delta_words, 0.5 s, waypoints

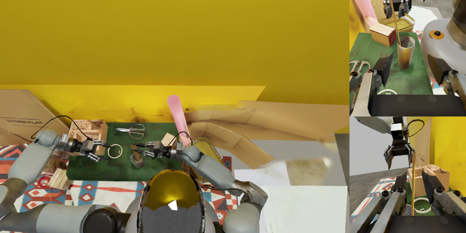R -195 1048 304, -99 -9 10, 9 13 99, 25. L -313 1060 275, 89 45 -10, -9 -3 -100, 59. Camera 1261, 1 91 42, 100 -1 0

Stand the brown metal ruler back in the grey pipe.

R right 48 down 3 near 7 tipaway 0 open 14 L right 0 tipaway 0 open 1
